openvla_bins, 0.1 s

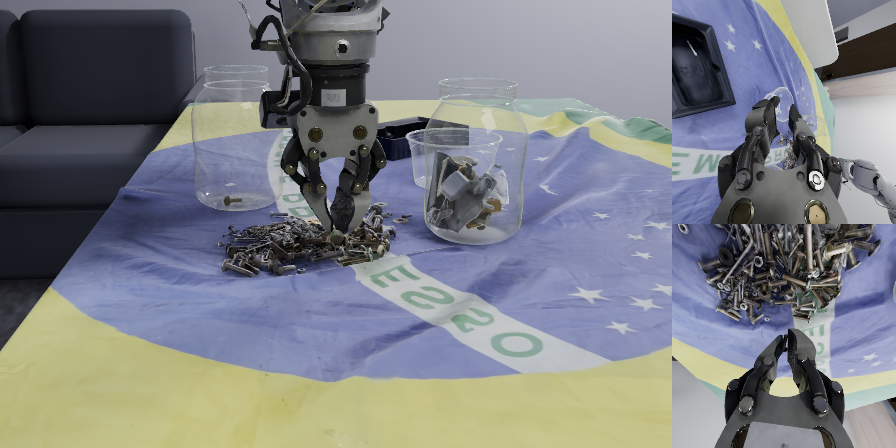R -2 2 743, 0 96 29, 97 -7 23, 6. L 58 -285 1146, 87 49 -7, 26 -57 -78, 11. Camera 266, 0 -96 -29

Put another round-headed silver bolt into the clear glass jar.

126 123 129 128 128 128 0 128 128 128 128 128 128 24
